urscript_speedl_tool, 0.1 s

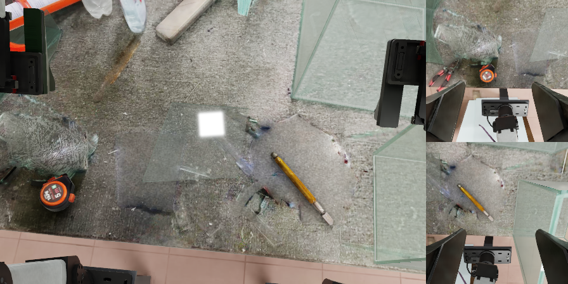R 269 481 205, 4 87 49, 100 -1 -7, 87. L -271 483 256, 5 88 47, 100 -2 -8, 87. Camera 804, 0 95 32, 100 0 0

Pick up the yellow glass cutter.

speedl(in_tool([0.000, 0.000, 0.000, 0.00, 0.00, 0.00]), a=5) # right
rq_move(0) # right
speedl(in_tool([-0.039, 0.110, 0.042, -0.18, -0.16, -0.24]), a=5) # left
rq_move(0) # left
